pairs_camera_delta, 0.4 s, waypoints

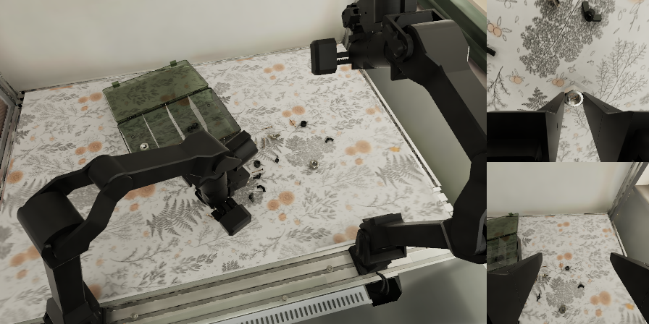R 208 -224 641, -15 -28 95, 98 -16 11, 86. L -63 115 740, 0 54 84, 64 65 -42, 19. Camera 716, 0 -54 -84

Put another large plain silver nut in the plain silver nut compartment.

R: position x=+0 y=+0 z=+0 rotation rx=+0.1 ry=+0.0 rz=+0.1 | L: position x=-59 y=-72 z=-23 rotation rx=+0.1 ry=-6.3 rz=-9.6 grip=-19
